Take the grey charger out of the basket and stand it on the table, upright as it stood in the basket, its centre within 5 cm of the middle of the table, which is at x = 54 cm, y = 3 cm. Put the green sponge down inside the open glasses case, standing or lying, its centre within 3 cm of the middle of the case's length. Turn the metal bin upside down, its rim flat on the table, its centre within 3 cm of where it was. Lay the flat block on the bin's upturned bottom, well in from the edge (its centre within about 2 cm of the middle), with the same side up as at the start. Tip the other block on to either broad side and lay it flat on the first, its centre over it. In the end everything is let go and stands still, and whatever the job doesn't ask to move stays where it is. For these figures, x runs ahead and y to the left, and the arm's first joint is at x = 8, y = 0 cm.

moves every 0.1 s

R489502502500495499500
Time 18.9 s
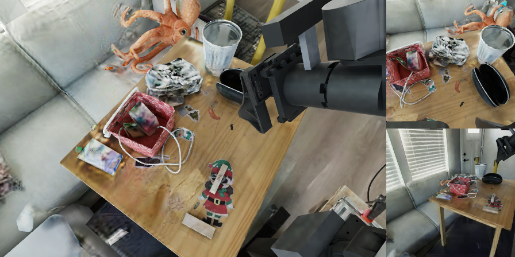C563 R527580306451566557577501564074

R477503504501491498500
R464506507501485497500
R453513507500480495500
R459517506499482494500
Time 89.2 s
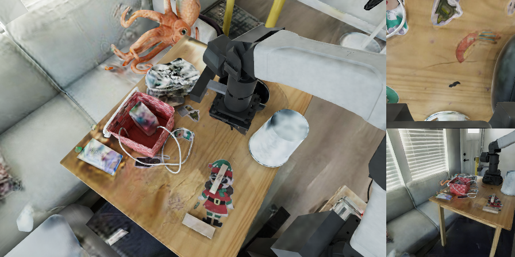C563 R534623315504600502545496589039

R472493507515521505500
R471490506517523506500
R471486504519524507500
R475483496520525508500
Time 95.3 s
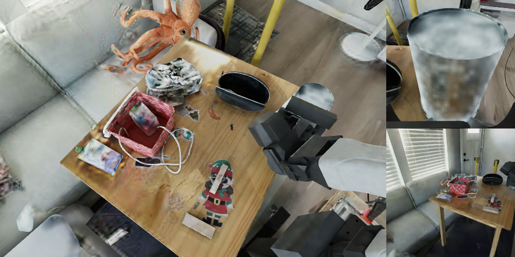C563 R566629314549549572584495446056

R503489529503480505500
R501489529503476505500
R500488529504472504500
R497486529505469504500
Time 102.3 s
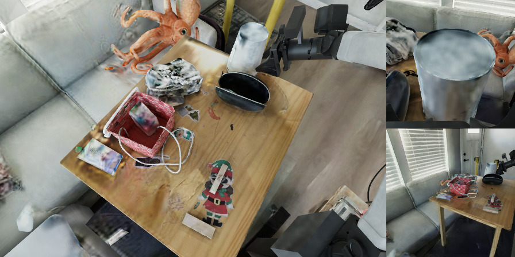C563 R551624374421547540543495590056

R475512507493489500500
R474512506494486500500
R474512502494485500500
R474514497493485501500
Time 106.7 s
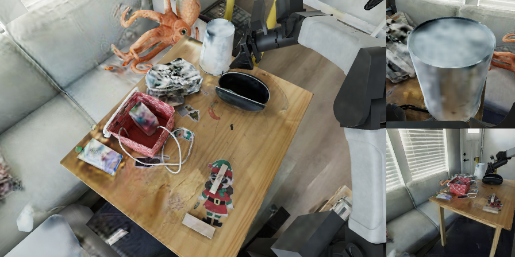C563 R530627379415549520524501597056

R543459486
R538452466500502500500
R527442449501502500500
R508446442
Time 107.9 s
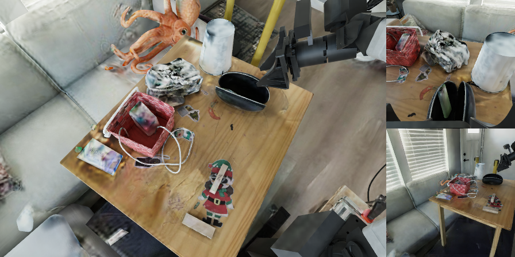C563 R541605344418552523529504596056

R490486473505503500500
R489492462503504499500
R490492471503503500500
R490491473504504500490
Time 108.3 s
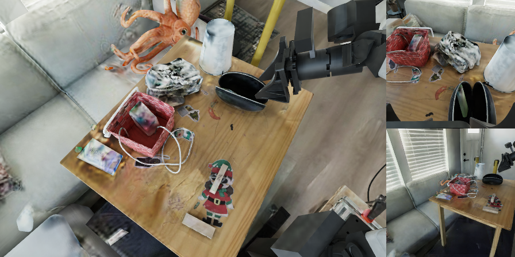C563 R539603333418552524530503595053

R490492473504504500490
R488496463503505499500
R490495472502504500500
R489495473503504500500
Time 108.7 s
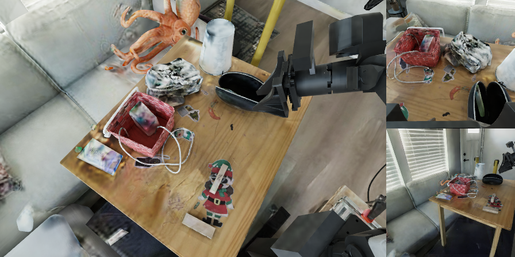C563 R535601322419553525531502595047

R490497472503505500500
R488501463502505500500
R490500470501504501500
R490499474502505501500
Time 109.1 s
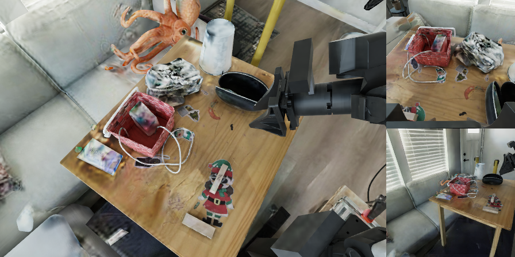C563 R532601310420554526532501595047

R490502473502506501500
R487505464501506500500
R489503471501505501500
R491502474501506501500
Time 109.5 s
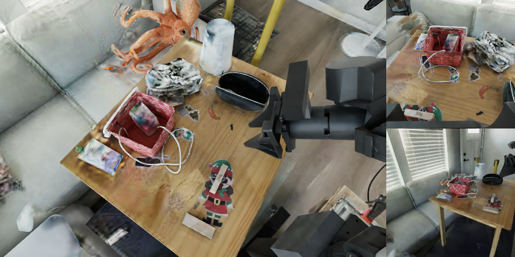C563 R528601299420554527532501595047

R491505473501507501500
R489508466500507500500
R490507473500506501500
R492507476500508501500
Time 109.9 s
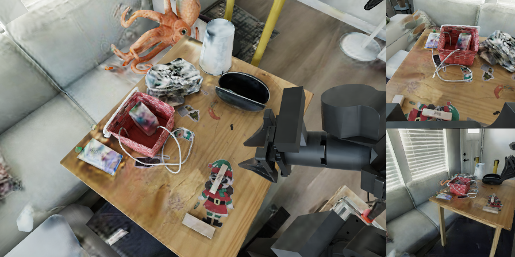C563 R524602287421555528533500594047

R491509474500508501500
R489511467499508501500
R492509476499508502500
R492510479499509502500
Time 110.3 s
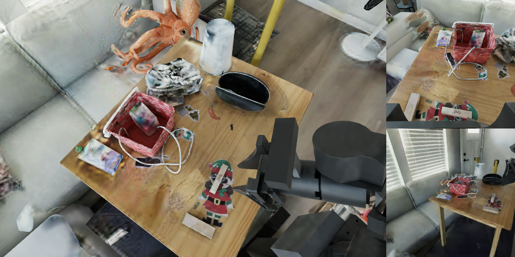C563 R520604276422556527533500594047

R491512477500510502500
R488514469500509502500
R492511478500509503500
R492511483500511503500
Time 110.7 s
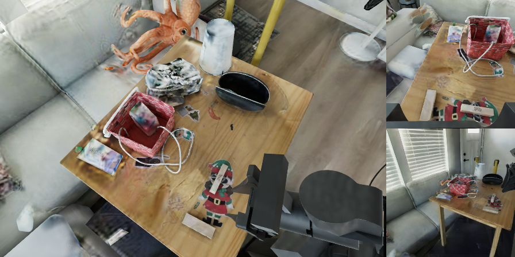C563 R517607265423557526532499595047

R491513482500512503500
R488515474499510503500
R492514483499509503500
R495516491499511503500
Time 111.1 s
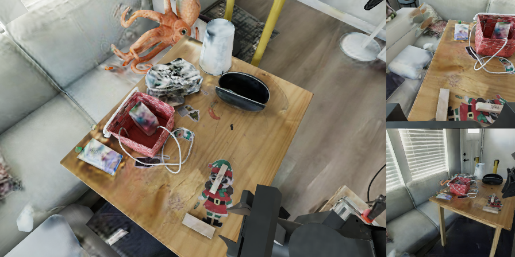C563 R513609255423558529534499594047

R495515493499510503500
R493516490499508503500
R494514492499506503500
R496513495499506503500
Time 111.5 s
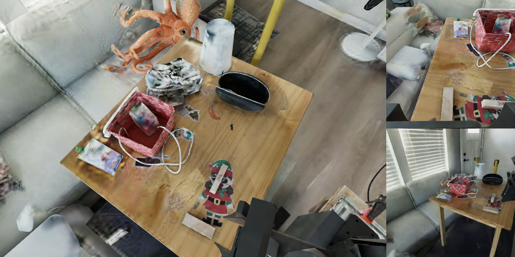C563 R512613252425558533540498592047

R497513497499505503500
R497514496499504503500
R498514496499504502500
R499512497499503502500
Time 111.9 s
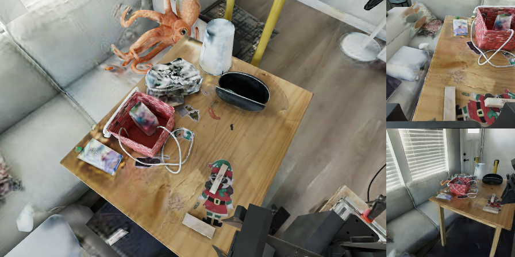C563 R511615251426558535541498591047

R499511498499503503500
R500513500499503503500
R500515499499502502500
R501513499499502502500
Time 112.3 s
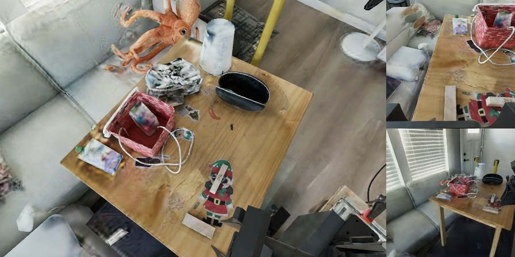C563 R511617251426557536542498591047

R500509499499502502500
R500506499499502503500
R500506499499502503500
R500506499499501502500
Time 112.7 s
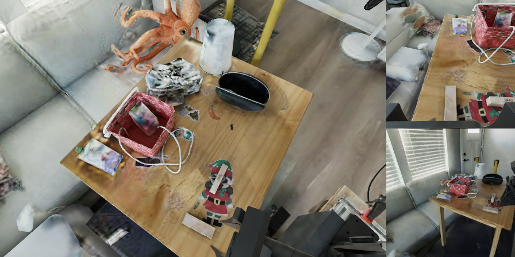C563 R511617250426557536543499590047

R501507499
R501506500
R500504500
R499501500
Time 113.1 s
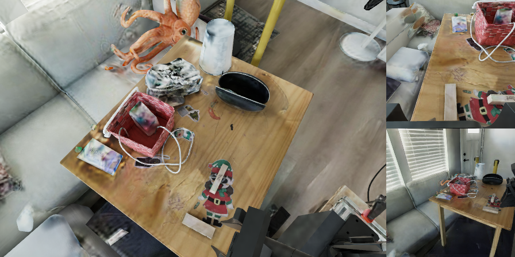C563 R511619250426556536543500590047

hold
hold
hold
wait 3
R492503505
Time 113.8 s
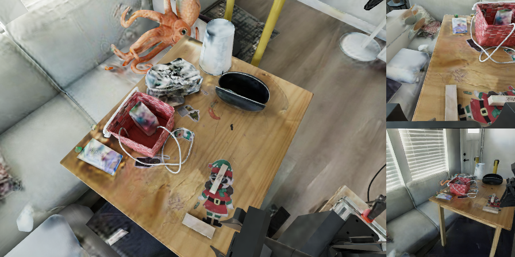C563 R510619250425556536544500590047

R483506510
R474509513
R470504513500498503500
R468495509500497506500
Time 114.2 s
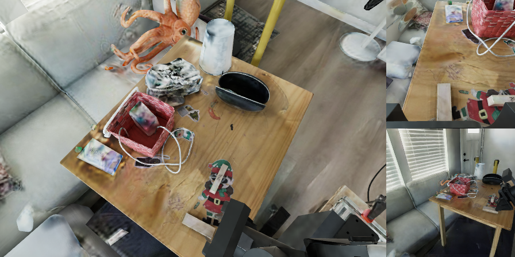C563 R509627254431561539547497588047

R469491505500496508500
R471490503501496508500
R474491503501496507500
R478492502501496507500
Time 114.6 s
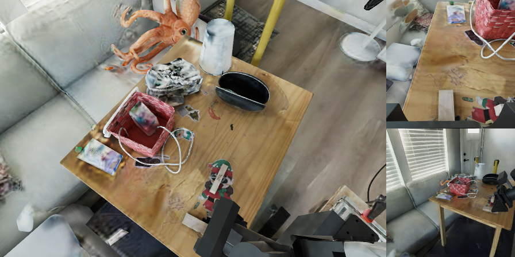C563 R504630255430560539547498588047

R482493502500496506500
R485495501500496505500
R488496500500497504500
R491500500501497503500
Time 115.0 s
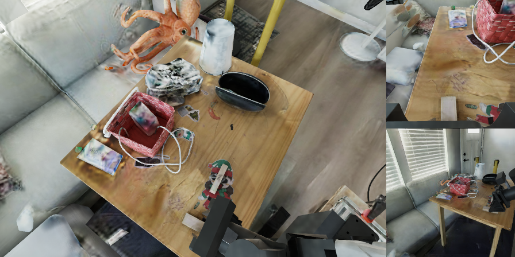C563 R501630256427557538546500589047

R493502500501497502500
R495502499501497501500
R497501499501497500500
R497499499500497501500
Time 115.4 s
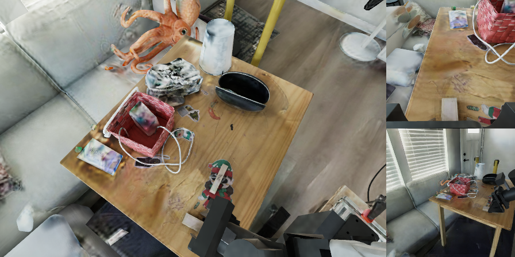C563 R501631256427556538546500589047

R497498499500497500500
R498499499500497500500
R498499499501497500500
R498499499
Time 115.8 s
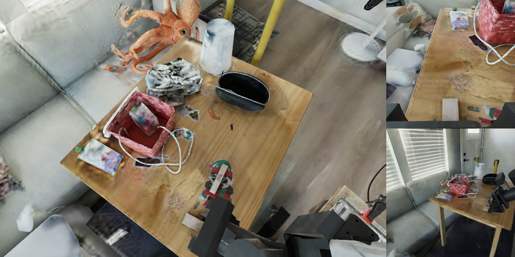C563 R500631256426556537545500589047

R498499500500498500495
R499500500500499500495
R499500501500499500495
R499499500500500500495
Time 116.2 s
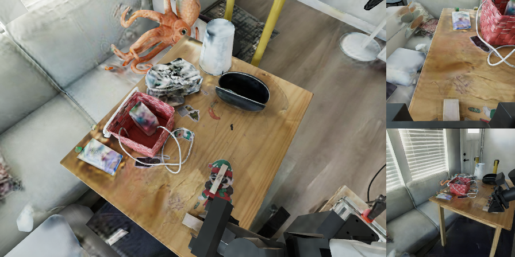C563 R500631255426556536544500590038

R499500500500500500495
R500500500500500500495
R499499500500500500495
R499499500500500500495
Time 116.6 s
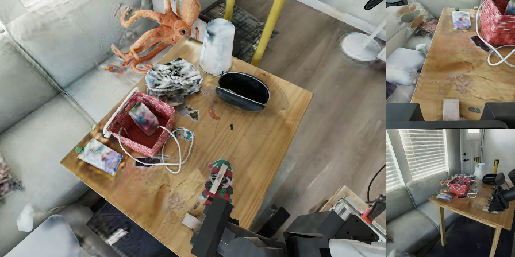C563 R500631255426556536544500590027

R499499500500500500495
R499499500500500500495
R499499500500500500495
R500499500500500500495
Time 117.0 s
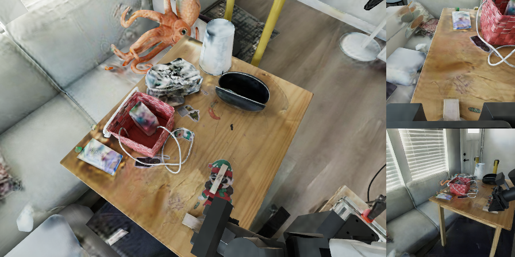C563 R500631255426556536544500590023

R500499500500500500495
R500499500500500500495
R499499500500500500509
R500487500
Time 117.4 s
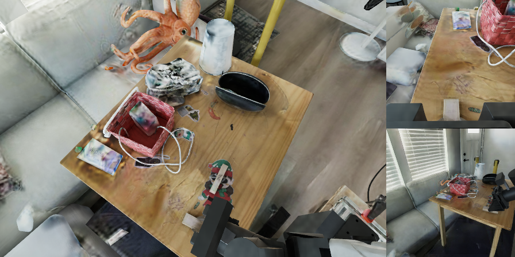C563 R500631255426556536544500590023

R500475500
R504461515
R507450530
R512458539
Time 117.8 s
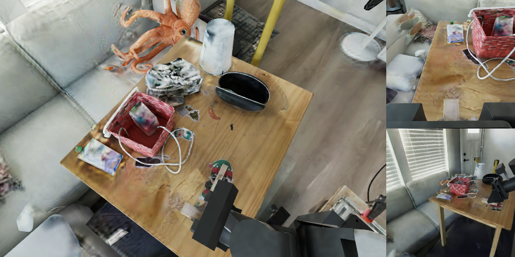C563 R500618263425553539546501589024

R516473536500498497500
R517486529499495494500
R514494516499494494500
R510489517499494496500
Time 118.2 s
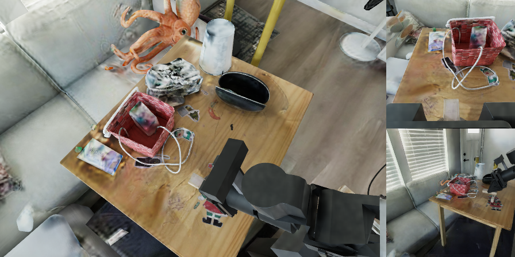C563 R504614275427556540548500588024

R508483522500494499500
R509478531500495500500
R507482523501496500500
R506485521500497499500
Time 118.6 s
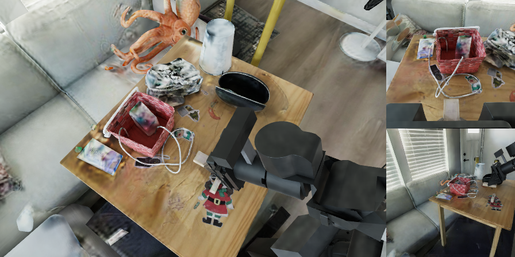C563 R506608286426554541548500588024

R507490522499498498500
R510489531498500498500
R508492525
R507491523499501498500
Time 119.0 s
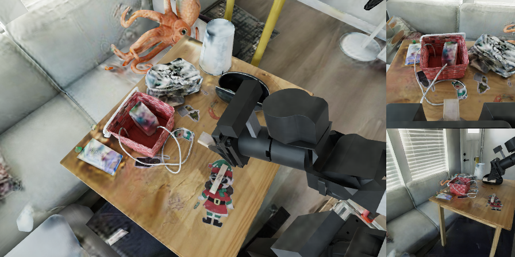C563 R509604296428554543551499586024

R507491524498502498500
R509489532498504498500
R509491527498504498500
R508491525499504499500
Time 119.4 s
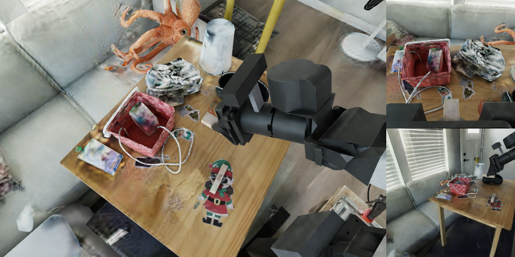C563 R511601307430554547555499583024

R508493526498503498500
R511491534498505498500
R509493527498504499500
R509492526498504499500
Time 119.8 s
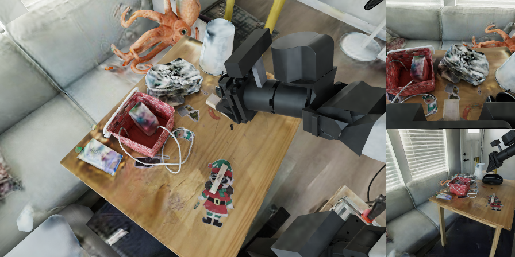C563 R513598318433554551560499580024

R508492526498504499500
R510491535498506499500
R509493526498505499500
R509493526498504499500
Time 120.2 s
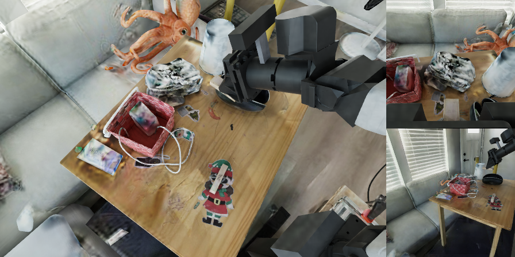C563 R516594329437554555566499576024

R509493527497504498500
R510492535497506498500
R509495526498505499500
R510496525497505499500
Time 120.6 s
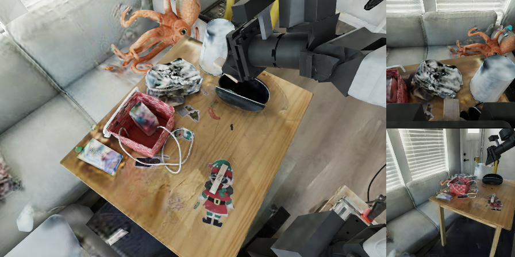C563 R518591339440554559570499572024

R511497527497506498500
R511493537497507499500
R510495527497506499500
R511496526497506499500
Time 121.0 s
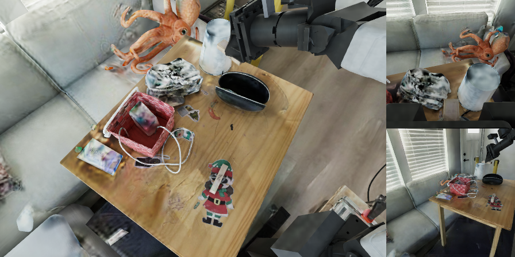C563 R520588351443553563574499568024

R511498527496507498500
R511497532496508499500
R511501522496506499500
R512502517496506498500
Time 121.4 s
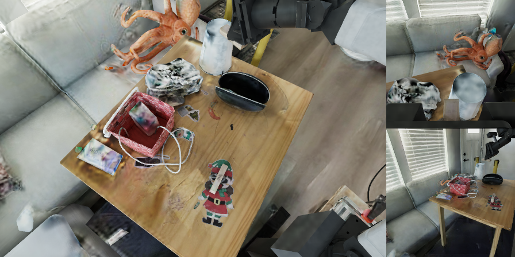C563 R522585360446553565577499564024

R510503515495506498500
R508501517496506499500
R508503513496506499500
R509505510496506498500
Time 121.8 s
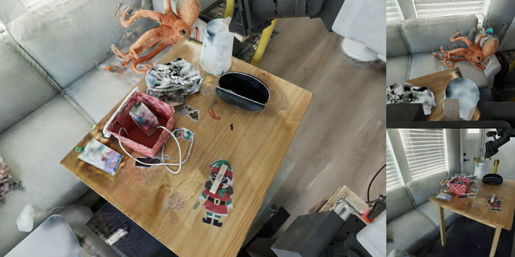C563 R523584365447553566578499563024

R509505509496506498500
R508505509496506499500
R508505509496506499500
R508505506496506499500
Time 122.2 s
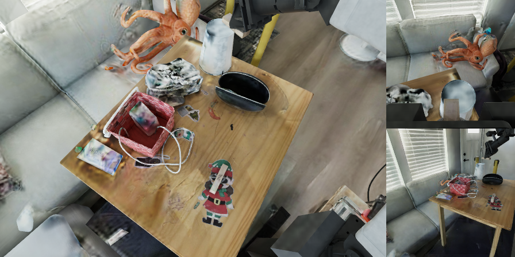C563 R523584368448554567579499562024

R507505506496506499500
R507505506496506499500
R507505507496506500500
R507506505496505500500
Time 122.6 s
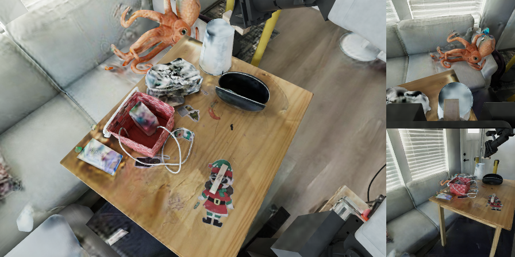C563 R524583370449554567579499561024

R507507502496505500500
R506507501496505499500
R505506501496505499500
R504506501496504499500
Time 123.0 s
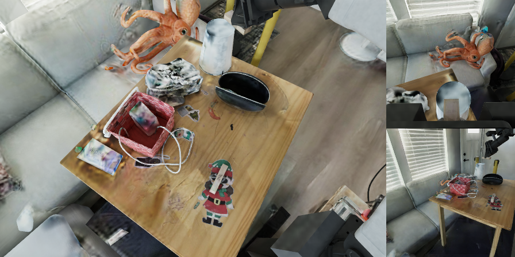C563 R525583371451555568580499559024

R503505500497503500500
R502504499498502500500
R502503499
R501502500
